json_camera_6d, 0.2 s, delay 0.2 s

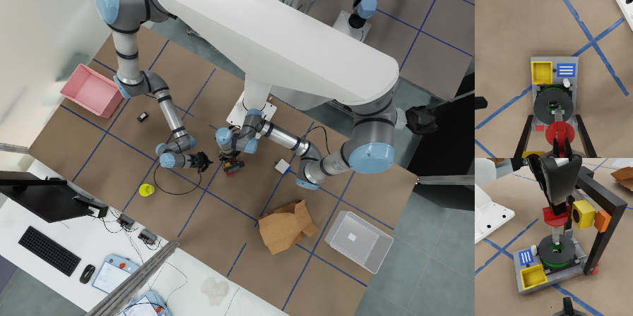R -165 29 1262, 67 6 74, 5 99 -12, 0. L -35 5 1209, 10 35 93, 92 -38 5, 10. Camera 1362, 0 -12 -99
{"right": {"position": [-0.165, 0.029, 1.262], "rotation": [0.743, -0.114, -0.660, 0.046, 0.992, -0.120], "gripper": 0.000}, "left": {"position": [-0.035, 0.005, 1.209], "rotation": [-0.374, -0.853, 0.364, 0.922, -0.383, 0.049], "gripper": 0.010}}

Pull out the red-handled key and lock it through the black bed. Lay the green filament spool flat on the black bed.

{"right": {"position": [-0.167, 0.030, 1.261], "rotation": [0.743, -0.115, -0.659, 0.046, 0.991, -0.122], "gripper": 0.000}, "left": {"position": [-0.034, 0.011, 1.210], "rotation": [-0.369, -0.853, 0.368, 0.924, -0.381, 0.045], "gripper": 0.000}}
